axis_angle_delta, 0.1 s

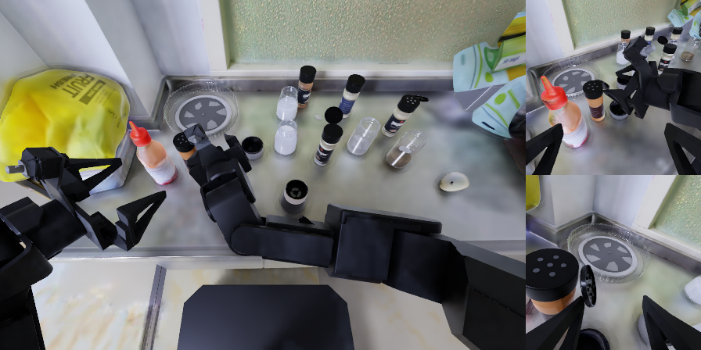R 522 122 88, 90 30 -32, 39 -89 26, 57. L 390 216 170, 77 -53 -35, -57 -82 -1, 99. Base. Camera 216 25 488, 50 -1 -86, 0 -100 1

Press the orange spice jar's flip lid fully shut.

right position: 0.2 0.0 -0.1; rotation: -0.75 0.19 -0.64 0.1; gripper: 5.7
left position: 0.0 0.0 0.0
base: 0.0 0.0 0.0
